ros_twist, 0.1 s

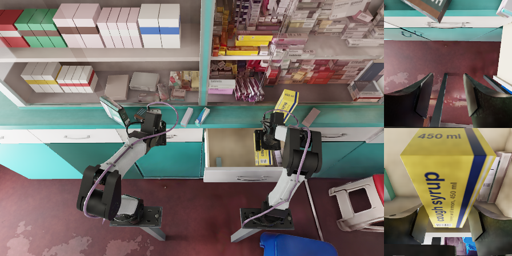R 338 -320 174, 32 0 -95, 2 -100 0, 64. L 321 210 297, 63 5 -78, 3 -100 -3, 54. Camera -165 26 1185, 53 2 -85, 2 -100 -1

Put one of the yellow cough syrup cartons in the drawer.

right_twist: {linear: {x: 0.003, y: -0.002, z: -0.044}, angular: {x: 0.01, y: 0.08, z: 0.01}}
right_gripper: {position: 0.057}
left_twist: {linear: {x: 0.006, y: 0.007, z: 0.000}, angular: {x: -0.01, y: -0.02, z: -0.02}}
left_gripper: {position: 0.055}
